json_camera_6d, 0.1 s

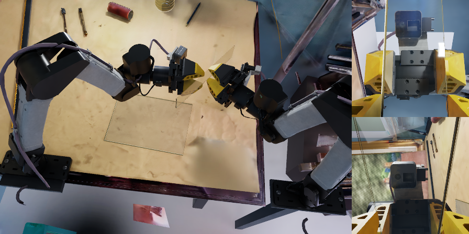R 106 -121 810, -75 -59 30, -1 47 88, 52. L 68 -110 804, 100 9 -2, 3 -45 -89, 51. Camera 820, 2 -45 -89
{"right": {"position": [0.106, -0.121, 0.810], "rotation": [0.663, -0.659, 0.354, -0.008, 0.467, 0.884], "gripper": 0.052}, "left": {"position": [0.068, -0.110, 0.804], "rotation": [0.087, -0.887, 0.454, 0.027, -0.453, -0.891], "gripper": 0.051}}

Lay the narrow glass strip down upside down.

{"right": {"position": [0.105, -0.124, 0.807], "rotation": [0.656, -0.666, 0.356, -0.019, 0.456, 0.890], "gripper": 0.047}, "left": {"position": [0.066, -0.108, 0.806], "rotation": [0.090, -0.884, 0.459, 0.036, -0.457, -0.889], "gripper": 0.046}}
